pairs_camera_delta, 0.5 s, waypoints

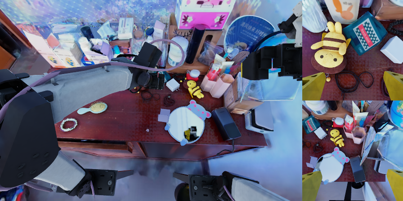R 291 -74 319, 2 -1 100, 100 0 -2, 94. L -8 -87 577, 16 -7 98, 98 9 -16, 84. Camera 556, -2 -47 -88

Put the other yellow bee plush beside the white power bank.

R: position x=+0 y=+0 z=+0 | L: position x=+172 y=+6 z=-24 rotation rx=+4.3 ry=+1.6 rz=-28.6 grip=-6
